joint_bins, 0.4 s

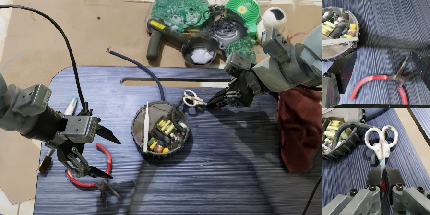R joints 24 68 -105 45 87 -1 -58, 607 -73 13, -1 67 -74, 95 -22 -21, 7. L joints -19 -33 75 -87 -45 1 58, 441 125 80, -9 -70 -71, -99 13 0, 72. Camera 112 18 929, 47 2 -88, 4 -100 0

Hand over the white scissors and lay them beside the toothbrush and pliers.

148 118 126 158 125 119 140 0 127 123 127 129 127 131 129 181
